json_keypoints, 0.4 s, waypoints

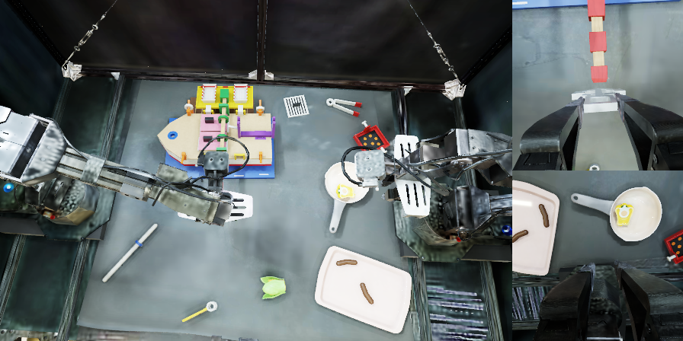R 13 -276 234, 0 16 -99, 100 1 1, 20. L -24 78 129, 24 4 -97, 7 -100 -2, 31. Camera -208 -18 899, 35 2 -94, 6 -100 0
{"right": {"points": [12.4, -294.7, 352.1, -6.9, -276.0, 233.5, 32.7, -275.5, 233.7]}, "left": {"points": [-53.6, 73.5, 244.9, -22.7, 52.4, 128.1, -26.0, 103.2, 129.1]}}

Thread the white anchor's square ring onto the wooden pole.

{"right": {"points": [12.3, -295.2, 351.9, -7.5, -276.1, 233.3, 33.3, -275.7, 233.6]}, "left": {"points": [-56.8, 74.4, 248.4, -28.1, 58.1, 131.4, -30.0, 96.7, 131.9]}}
